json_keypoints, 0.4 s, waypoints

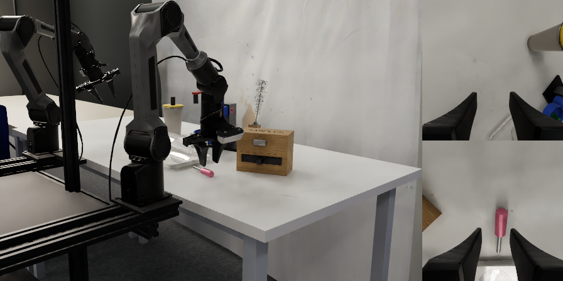R 262 -211 47, 10 17 -98, -99 12 -8, 36. L 250 348 180, 45 -1 -89, 80 -43 41, 44. Camera -523 -1103 349, 65 73 -20, 75 -66 0
{"right": {"points": [249.9, -231.2, 164.9, 289.5, -214.1, 49.4, 233.6, -207.4, 45.1]}, "left": {"points": [195.3, 349.1, 287.1, 275.2, 334.2, 193.2, 223.9, 362.0, 167.0]}}

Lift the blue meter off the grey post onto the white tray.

{"right": {"points": [272.5, -208.8, 216.4, 336.6, -179.7, 115.0, 285.0, -192.5, 94.8]}, "left": {"points": [195.5, 348.8, 287.1, 275.7, 333.8, 193.3, 223.6, 362.0, 166.7]}}
